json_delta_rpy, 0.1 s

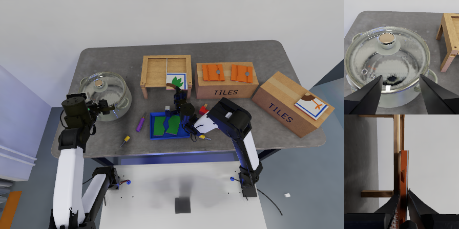R 426 -5 126, 98 20 0, 0 -1 100, 8. L 276 323 261, 84 7 -53, 9 -100 0, 44. Camera -117 22 862, 47 0 -88, -3 -100 -2

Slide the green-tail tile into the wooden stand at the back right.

{"right": {"position": {"x": 0.3, "y": -0.6, "z": -0.1}, "grip": 0.00}}
